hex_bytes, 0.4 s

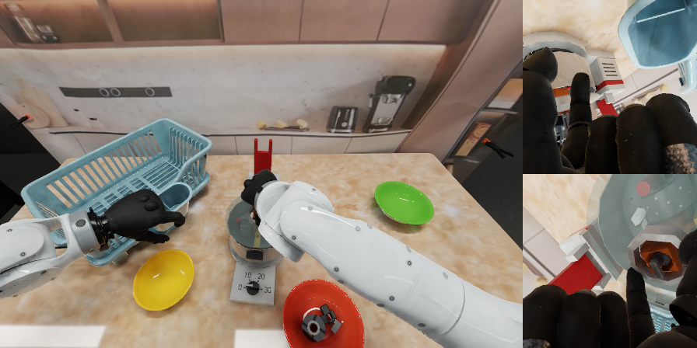R 0 464 322, -2 100 1, 27 1 -96, 51, tips -17 -121 191, -14 -178 190, -10 -141 106, 3 -138 95, 18 -131 88. L -214 458 264, 45 89 -7, 50 -18 85, 25, tips -5 137 181, -3 172 178, -14 141 92, 4 140 85, 17 139 82. Camera 615, 0 71 70, 100 0 0

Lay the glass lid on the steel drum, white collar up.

8017FA861800800800A22800800800800800800800800800800800800800800800800800800800800800B277F47F8805800800800800800800800800800800800800
